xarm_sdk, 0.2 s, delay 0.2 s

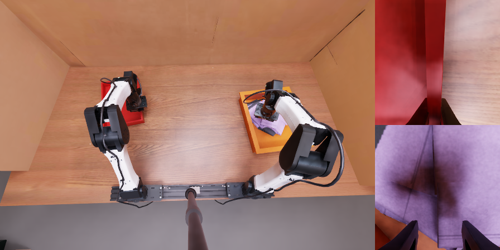R 355 -373 76, 10 -29 -95, -41 -88 23, 37. L 427 285 30, -2 0 -100, 19 -98 0, 8. Camera 63 32 796, 33 -1 -94, -2 -100 0
right.set_servo_cartesian([354.7, -373.4, 76.4, 166.6, -12.0, -21.8])
right.set_gripper_position(342)
left.set_servo_cartesian([426.5, 284.9, 30.4, 180.0, 1.4, 10.9])
left.set_gripper_position(75)

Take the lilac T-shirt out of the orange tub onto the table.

right.set_servo_cartesian([353.8, -377.3, 73.0, 166.6, -11.9, -22.7])
right.set_gripper_position(334)
left.set_servo_cartesian([417.1, 299.0, 35.3, 180.1, 1.4, 36.1])
left.set_gripper_position(0)
